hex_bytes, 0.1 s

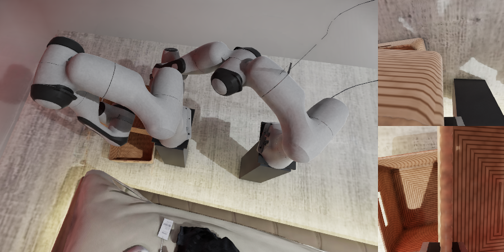R -360 1166 435, 12 99 9, 21 -11 97, 4. L -134 1167 625, -16 88 -45, 98 7 -21, 4. Camera 1493, 0 94 35, 100 0 0

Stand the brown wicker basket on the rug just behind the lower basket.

82D8AE7E68057F384AFFF8518157A2822806842FFF
